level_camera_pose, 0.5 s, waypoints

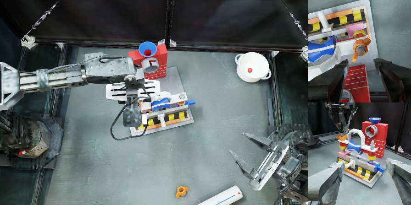R 241 723 148, -77 -4 64, 64 -4 77, 59. L -57 755 296, 1 100 0, -100 1 -7, 36. Camera 943, 0 93 36, 100 0 0
R560681287423496564564496577059 L486689324501600500400501493036

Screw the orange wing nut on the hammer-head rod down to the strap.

R560681287423496564564496577060 L486689323500600500461500408037
